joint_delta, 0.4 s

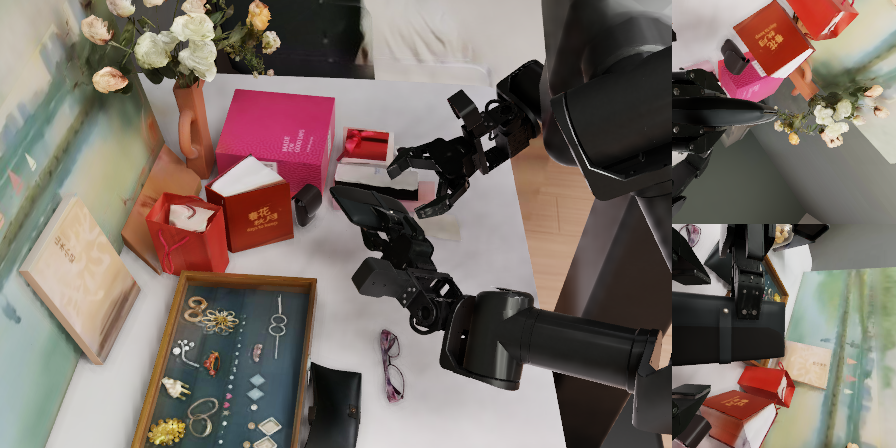R joints 49 -25 30 -134 7 13 -6, 239 -23 214, 79 49 -38, 54 -84 3, 94. L joints 37 22 -12 -115 54 16 -34, 274 39 212, 58 -82 0, -48 -34 81, 25. Camera 216 835 1035, 10 -68 -72, -99 -15 0

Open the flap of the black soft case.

R521528508544541447417476 L532500470499270307484475
